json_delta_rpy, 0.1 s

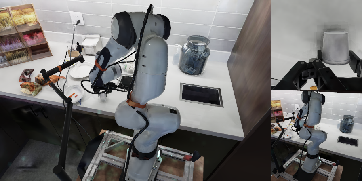R 312 380 25, -3 12 -99, -43 89 13, 49. Camera -397 -75 877, 68 21 -71, 29 -96 0

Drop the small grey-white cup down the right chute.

{"arm": {"position": {"x": 0.6, "y": -1.7, "z": 10.4}}}
